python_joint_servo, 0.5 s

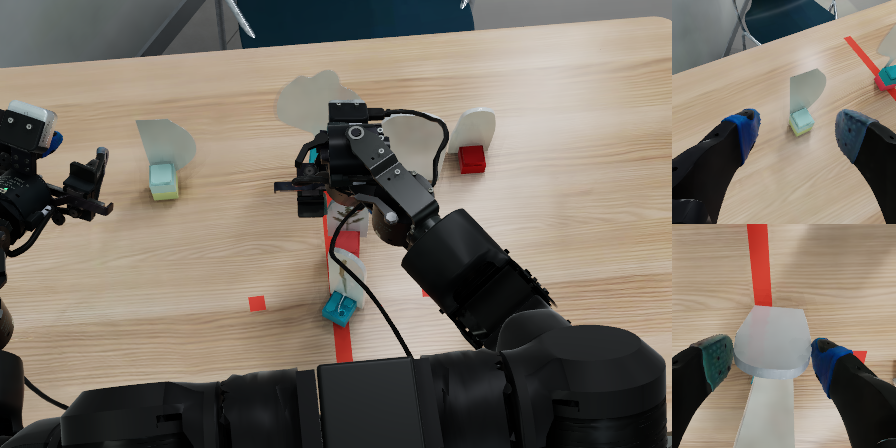R joints 41 -2 -38 54 24 -35 -75, 365 -34 108, 21 0 -98, -7 -100 -1, 48. L joints -17 -47 10 70 -43 -35 22, 412 258 219, 79 -40 -47, -45 -89 0, 51. Camera -154 39 1120, 44 -5 -90, -11 -99 0
right.servo_j([0.710, -0.042, -0.656, 0.950, 0.423, -0.612, -1.302])
right.gripper.move(0.048)
left.servo_j([-0.301, -0.812, 0.168, 1.224, -0.750, -0.605, 0.391])
left.gripper.move(0.051)

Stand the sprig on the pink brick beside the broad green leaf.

right.servo_j([0.762, -0.068, -0.789, 0.948, 0.536, -0.336, -1.289])
right.gripper.move(0.005)
